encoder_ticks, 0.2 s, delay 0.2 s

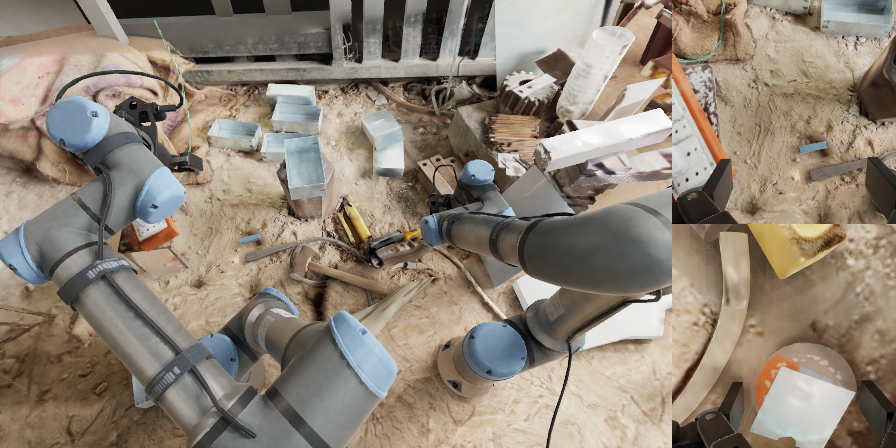R joints -75 -94 -137 -40 90 -67, 390 -342 16, -3 -2 -100, 99 -16 -3, 79. L joints -45 -53 -112 -84 71 39, 371 371 408, 46 2 -89, 3 -100 0, 88. Camera -146 21 1004, 52 0 -85, -4 -100 -3
1191,973,487,1590,3069,1288,79,1540,1441,774,1095,2859,2494,88

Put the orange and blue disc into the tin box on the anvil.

1190,971,488,1594,3067,1490,79,1540,1441,774,1095,2859,2494,88
